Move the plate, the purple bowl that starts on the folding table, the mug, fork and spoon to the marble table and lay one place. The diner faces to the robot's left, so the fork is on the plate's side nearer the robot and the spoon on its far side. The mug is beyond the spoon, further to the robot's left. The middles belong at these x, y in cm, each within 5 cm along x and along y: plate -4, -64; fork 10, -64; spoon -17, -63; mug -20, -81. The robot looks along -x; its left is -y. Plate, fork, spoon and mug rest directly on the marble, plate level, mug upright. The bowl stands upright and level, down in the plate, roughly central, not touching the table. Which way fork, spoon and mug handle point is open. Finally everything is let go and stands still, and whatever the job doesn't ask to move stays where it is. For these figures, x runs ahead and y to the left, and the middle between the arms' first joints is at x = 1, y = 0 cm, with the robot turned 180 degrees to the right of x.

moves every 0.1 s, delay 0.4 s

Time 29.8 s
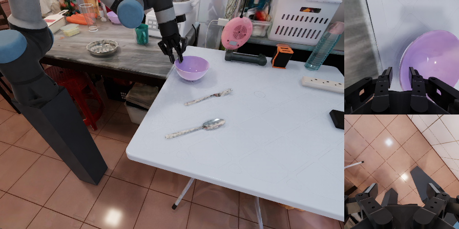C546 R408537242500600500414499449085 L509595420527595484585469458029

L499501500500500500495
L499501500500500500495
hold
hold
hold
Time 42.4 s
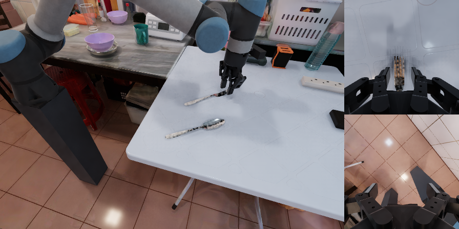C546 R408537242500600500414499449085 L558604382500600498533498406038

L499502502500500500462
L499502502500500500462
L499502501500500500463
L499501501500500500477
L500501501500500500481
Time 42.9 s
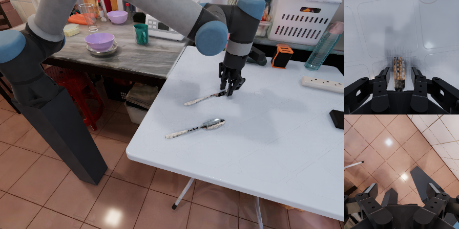C546 R408537242500600500414499449085 L558606382500600498533498406038

L500501501500500500481
L499500501500500501481
hold
hold
hold
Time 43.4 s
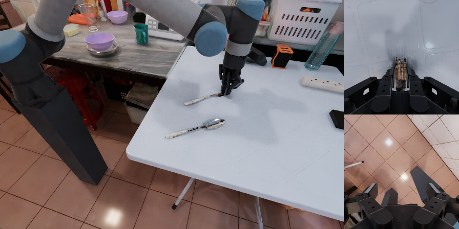C546 R408537242500600500414499449085 L558606382500600498533498405019

hold
L500496500
L500491500
L500480500
L501470500
L502466500
L502467499
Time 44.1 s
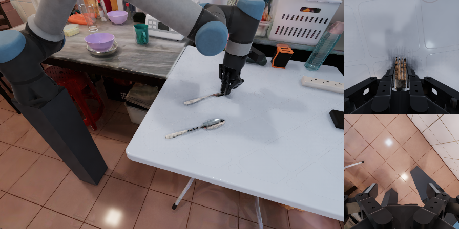C546 R408537242500600500414499449085 L557606382499600498533499405019

L502477499
L502485499
L502493499
L502493499
L502493499
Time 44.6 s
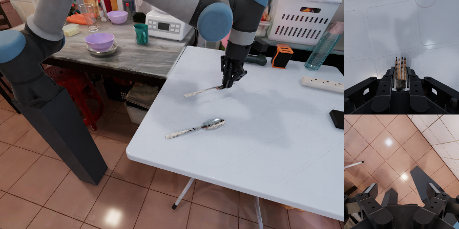C546 R408537242500600500414499449085 L557597382498600498533499405019

L501495499
L500497500
hold
hold
hold
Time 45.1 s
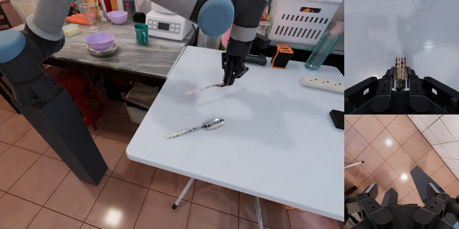C546 R408537242500600500414499449085 L557595382499600498533499406019

hold
L496496502
L492491505
L476487516500499500490
L463487526500497500490
L446489537500495500490
L439490542500494500490
L433493545500493500490
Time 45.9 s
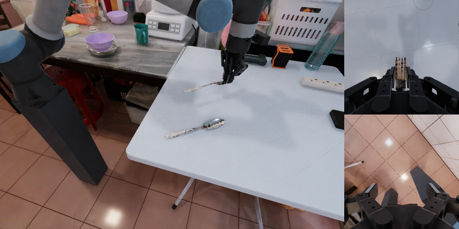C546 R408537242500600500414499449085 L556592383499600498533498406019

L434495545500492500490
L434496545500491500490
L433497546500490500490
L433496546500489500490
L434497545500489500490
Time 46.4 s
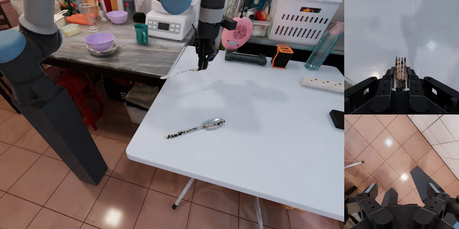C546 R408537242500600500414499449085 L531587400499600498540498408019

L434497545500489500490
L433497545500489500490
L433497545500489500490
L433497545500488500490
L434497545500488500490
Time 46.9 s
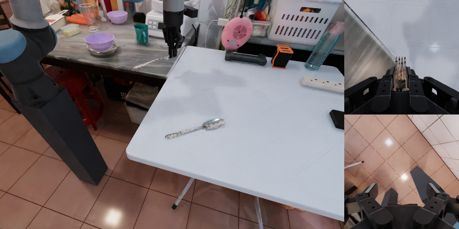C546 R408537242500600500414499449085 L501585420500600498554498416019

L433497545500488500490
L433497545500488500490
L433497545500488500490
L433497545499488500490
L433498544499489501490
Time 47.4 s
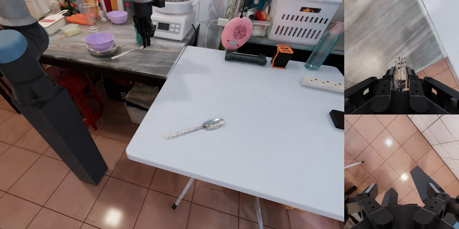C546 R408537242500600500414499449085 L471583441501600498568498427019

L432498544499489501490
L432498544500489501490
L432498544500490500490
L432498544500490500490
L432498544500491500490
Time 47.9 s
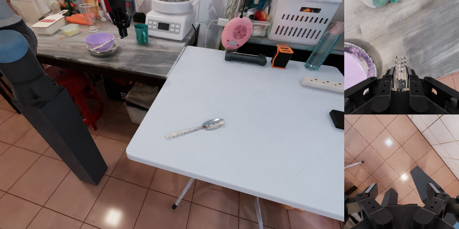C546 R408537242500600500414499449085 L442581461502600498580497441019

L433498544500491501490
L434505544500492501490
L434510544499492501490
L439525541499494500490
L445535538500495500490
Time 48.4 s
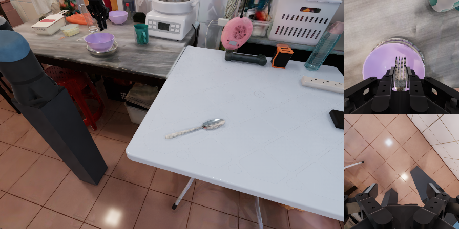C546 R408537242500600500414499449085 L415580479502600498588497453019

L461548527
L473553518
L488547507
L494537503
L498523499
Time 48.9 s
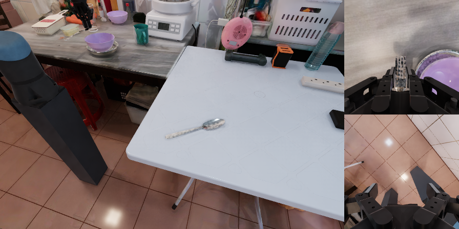C546 R408537242500600500414499449085 L385588500502600499593498463019

L498518499
L498511499
L498509499
L498506498499500500515
L499505498499500500515
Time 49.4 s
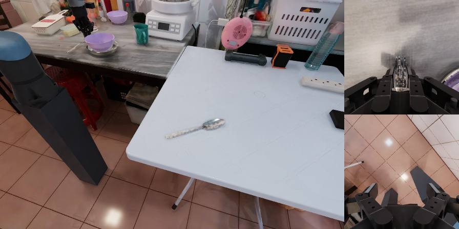C546 R408537242500600500414499449085 L380604503502600499593498464019

L499504498499500501515
L499503499499500501509
L499503499
L499503499
L499502499
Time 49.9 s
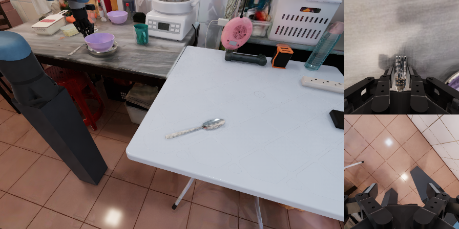C546 R408537242500600500414499449085 L380606503502600499593497464029

hold
hold
hold
hold
hold
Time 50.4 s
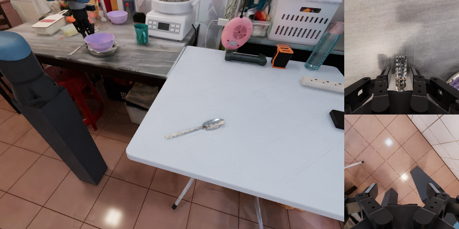C546 R408537242500600500414499449085 L380606503502600498593498464034

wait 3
L500494500
L500487500
L501468500
L502453501
L510439493501501499500
L518435486501503499500
L533445470501505499520
L542457462501506500520
L551478451501506500520
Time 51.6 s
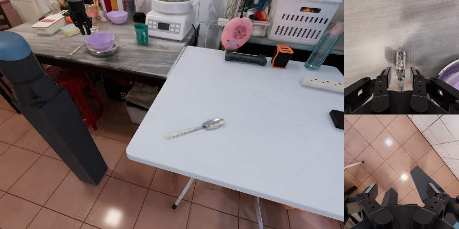C546 R408537242500600500414499449085 L380595502501600497593498464034

L554489448501507500508
L556499445501507499500
L556501444500508499500
L556502444500508500500
L556503444500509500500
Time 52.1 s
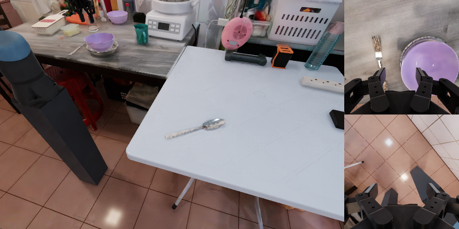C546 R408537242500600500414499449085 L395577486501600498590498457054

L556502444501510500500
L555502444500510499500
L555502444500510499500
L555503444500510499500
L555503443501510500500
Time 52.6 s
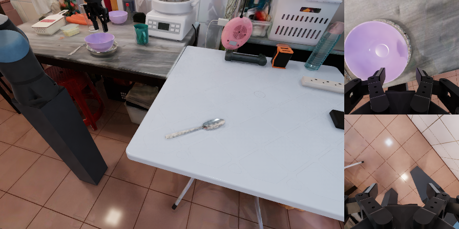C546 R408537242500600500414499449085 L420578461501600498584498446054

L555503443500510500500
L556503443500510500500
L557502444500511499500
L557502443500511499500
L557502443500511499500
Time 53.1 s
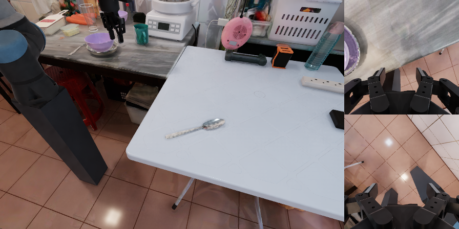C546 R408537242500600500414499449085 L444580436500600498575498433054

L557502443500510499500
L557501443500510499500
L557501443500510499500
L557502442500510499500
L557502442500509500500
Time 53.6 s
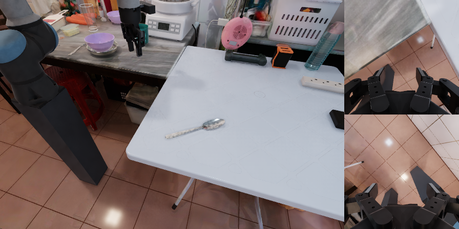C546 R408537242500600500414499449085 L468582411500600498563498422054

L557502442500509500500
L557501442500509500500
L556502442499509499500
L556502442499508499500
L556503442499507499500
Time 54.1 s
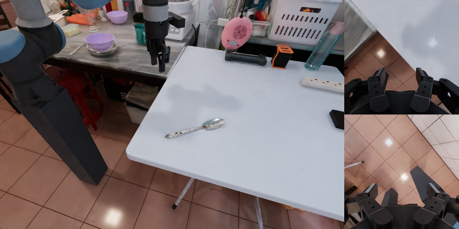C546 R408537242500600500414499449085 L493584386499600498550499414054

L556502441500507500500
L555502442500506500500
L549502448500505500500
L543502454500504499500
L530501467
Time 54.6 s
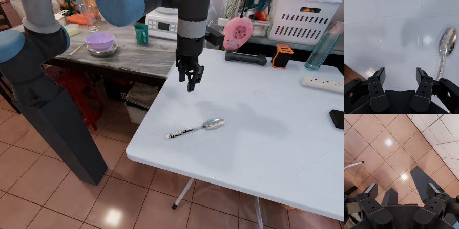C546 R408537242500600500414499449085 L518586360499600498539498408054

L521500476
L509499489
L505499493
L501498497
L501498497
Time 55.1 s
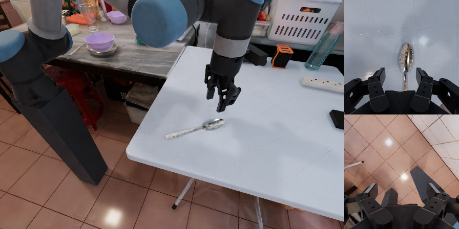C546 R408537242500600500414499449085 L536587341499600498533499406054

L501498497
L501498497
L501498498
hold
hold
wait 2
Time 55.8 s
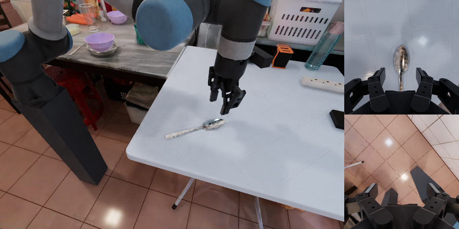C546 R408537242500600500414499449085 L538587339499600498533498406054

L500503499
L499507498
L499518496500501500500
L498527495500502500500
L498535496
L497537498500502501500
L498532500
L498526500
L498517501
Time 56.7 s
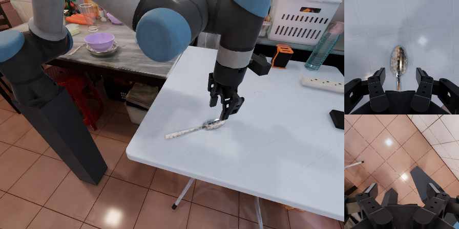C546 R408537242500600500414499449085 L538593337500600498532498405054

L498514501
L498510501
L498508501
L498506501
L498504501
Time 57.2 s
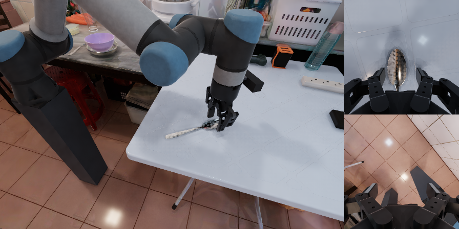C546 R408537242500600500414499449085 L538603336500600498531498405054

L498504501
L498503501
L498503501500500500460
L499502501500500500460
L499501500500500500460
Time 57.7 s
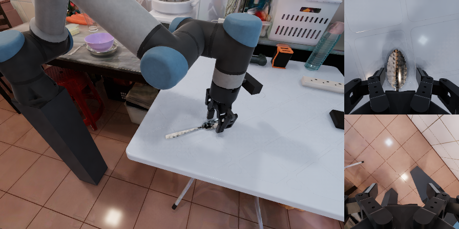C546 R408537242500600500414499449085 L538605336500600498531498405054

L500500500500500500461
L500500500500500500466
L500500500500500500466
L500500500500500500466
hold
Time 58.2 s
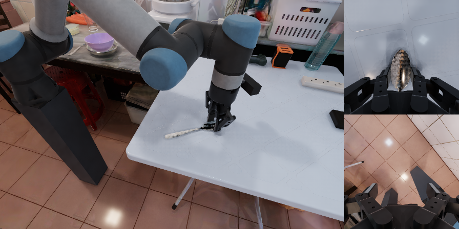C546 R408537242500600500414499449085 L538606337499600498531498405034

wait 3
L500496500
L500491500
L500480500
L501470500
L501466500
L502468499
L502479499
L502488499
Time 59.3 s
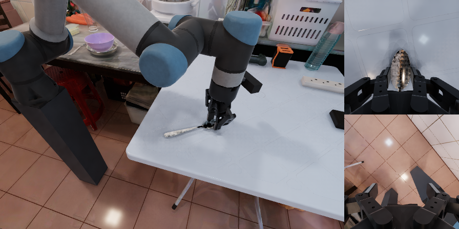C546 R408537242500600500414499449085 L537603337499600498531498405034

L501495500
L501495500
L501495500
L501495500
L501496500
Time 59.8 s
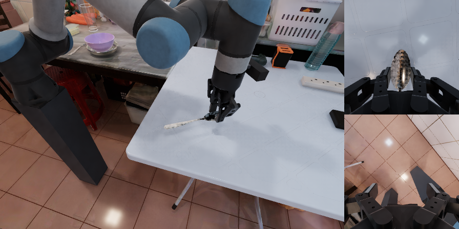C546 R408537242500600500414499449085 L537595337499600498531498405034

L501498500
hold
hold
hold
L497495504
L495490508
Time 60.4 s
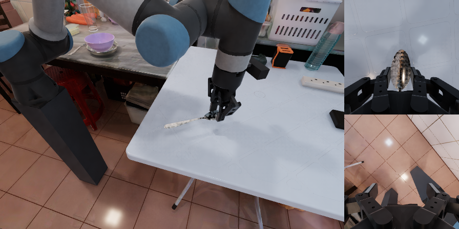C546 R408537242500600500414499449085 L537594337499600498530498405034

L483488525500498500490
L474490539500496500490
L462494557500492500490
L459496563500490500490
L455500569500488501490
L455501568500488501490
L454502569500486501490
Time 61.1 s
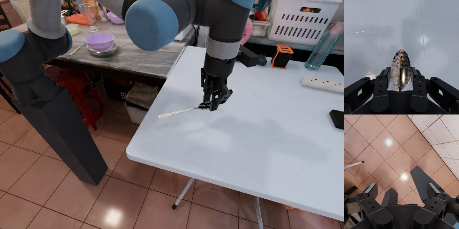C546 R408537242500600500414499449085 L531589346500600497533498406034

L454502568501485500490
L454503569501484500490
L454503568500484500490
L454503569500484500490
L454503568500484500490
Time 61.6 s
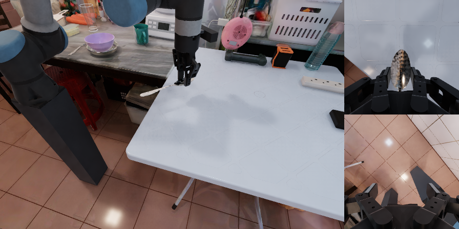C546 R408537242500600500414499449085 L512588376500600497550498414034

L454503568500484501490
L454503568500483501490
L454503568500483501490
L453504567500483500490
L453503567500485500490
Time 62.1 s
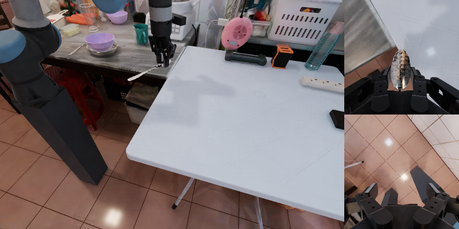C546 R408537242500600500414499449085 L492589407501600498570498429034

L453503567500485500490
L454504568500486501490
L453506568500487501490
L453511567500489501490
L454515566500490500490
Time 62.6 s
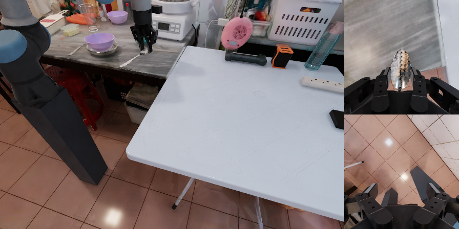C546 R408537242500600500414499449085 L474589434502600498585498447034

L461525556500492500490
L468531547500494500490
L481533527
L489531514
L496524502
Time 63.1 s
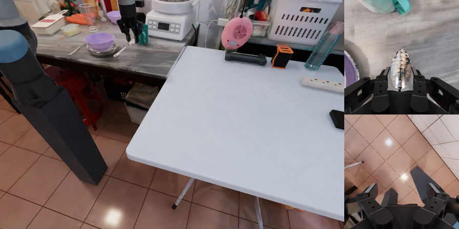C546 R408537242500600500414499449085 L452592467502600499594498465034

L496519501
L497512499
L497510499
L497507499499500501516
L497505499499500501516
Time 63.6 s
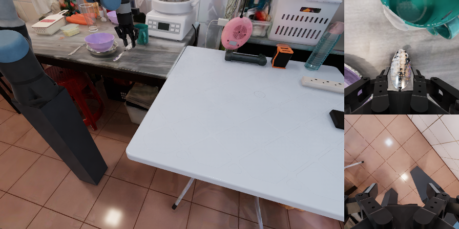C546 R408537242500600500414499449085 L446603477503600499595497469034

L497504499499500501516
L498503499500500501511
L498503499
L499502499
L499502499
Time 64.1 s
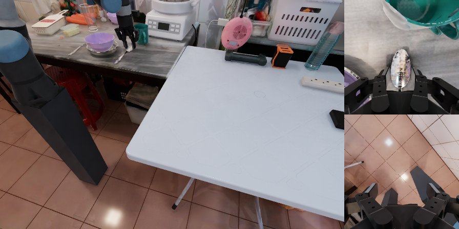C546 R408537242500600500414499449085 L446605477502600499595497468044

hold
hold
hold
hold
hold
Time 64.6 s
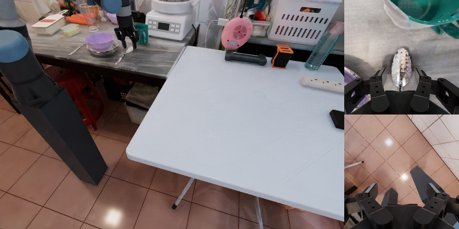C546 R408537242500600500414499449085 L445606477502600499595498469050

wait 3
L501494500
L501488500
L501470500
L501457501
L502438501500500499535
L502430502500500499535
L502431502500500499534
L501439502501500499522
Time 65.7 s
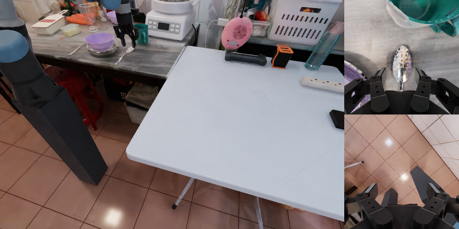C546 R408537242500600500414499449085 L445601477501600498595499469050

L501458501501500499510
L500470501
L501486501
L501491501
L501496501
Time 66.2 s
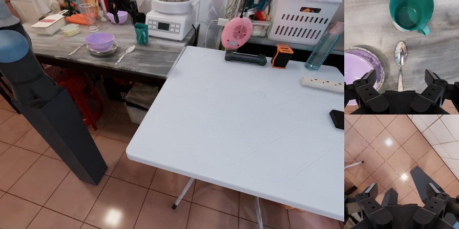C546 R408537242500600500414499449085 L445574477501600498595498468084

L501496501
L501496501
L501496501
L501497501
hold
hold
